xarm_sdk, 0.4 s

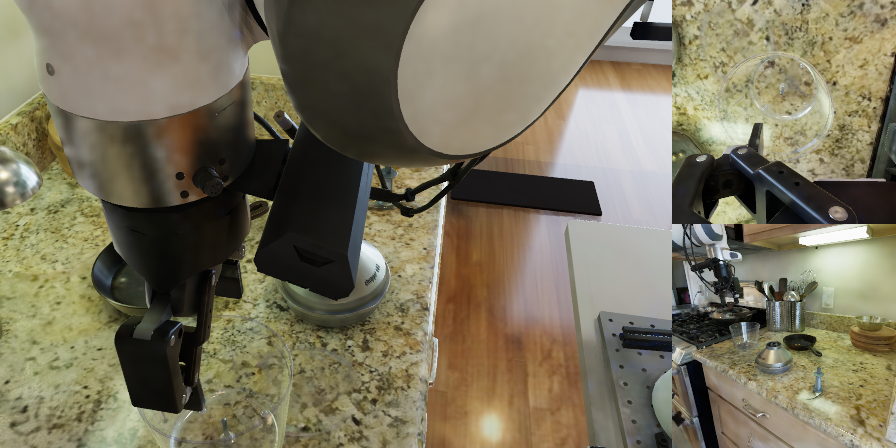R 463 223 200, 4 -11 -99, -7 99 -11, 87. Camera 315 467 517, 19 -77 -61, -97 -24 0
arm.set_servo_cartesian([463.2, 223.4, 199.8, -173.7, 2.0, -175.6])
arm.set_gripper_position(847)

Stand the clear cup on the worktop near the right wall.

arm.set_servo_cartesian([495.9, 246.7, 136.7, -173.9, -0.5, -180.0])
